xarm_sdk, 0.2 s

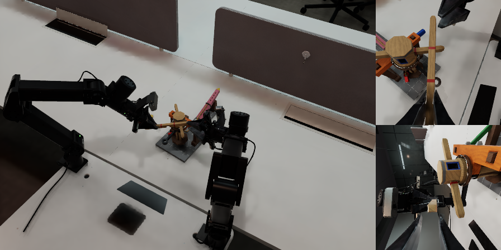R 239 -64 195, 1 98 -18, 0 -18 -98, 24. L 190 56 175, 32 -68 -66, -86 -49 10, 10. Camera -491 -472 1125, 58 33 -74, 50 -86 0
right.set_servo_cartesian([238.5, -64.1, 194.9, -100.7, -0.3, -0.5])
right.set_gripper_position(229)
left.set_servo_cartesian([189.8, 55.8, 174.8, 171.6, -48.4, -53.9])
left.set_gripper_position(94)

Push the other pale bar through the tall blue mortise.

right.set_servo_cartesian([235.2, -69.9, 196.3, -100.5, 0.3, 0.2])
right.set_gripper_position(234)
left.set_gripper_position(0)
